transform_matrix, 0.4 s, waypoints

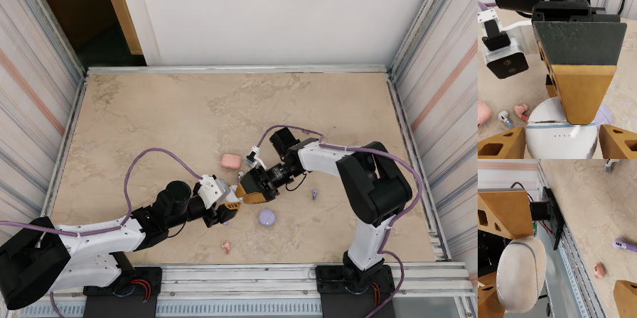R 198 -15 107, -42 85 -31, 16 -27 -95, 72. L 193 18 129, 45 -82 -37, -88 -48 1, 49. Camera -167 -7 962, 49 0 -87, -1 -100 -1
right matrix: 0.895 0.158 -0.418 0.198 0.446 -0.271 0.853 -0.015 0.022 -0.950 -0.313 0.107; gripper: 0.072
left matrix: 0.187 -0.876 0.445 0.193 -0.315 -0.483 -0.817 0.018 0.931 0.012 -0.366 0.129; gripper: 0.049

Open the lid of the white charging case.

right matrix: 0.912 0.171 -0.373 0.216 0.410 -0.339 0.847 -0.037 0.019 -0.925 -0.379 0.103
left matrix: 0.180 -0.877 0.446 0.193 -0.302 -0.480 -0.823 0.017 0.936 0.013 -0.351 0.132; gripper: 0.006
